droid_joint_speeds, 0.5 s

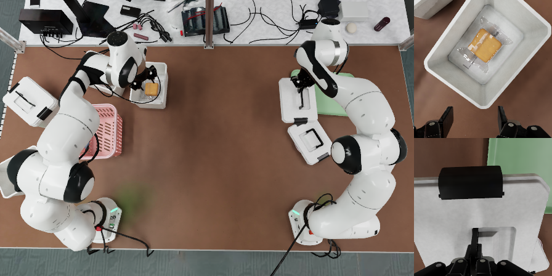R joints 1 36 5 -76 -2 89 6, 607 -468 204, -38 -3 -92, 2 -100 2, 8. L joints -42 21 23 -95 -12 114 -51, 603 282 261, -1 -4 -100, 58 -81 3, 59. Camera 142 -3 1302, 19 0 -98, 1 -100 0

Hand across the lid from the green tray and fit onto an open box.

[0.07, -0.26, 0.01, -0.30, 0.29, 0.14, 0.65, 1.00, -0.15, -0.02, -0.01, 0.07, 0.01, -0.09, -0.53, 0.34]
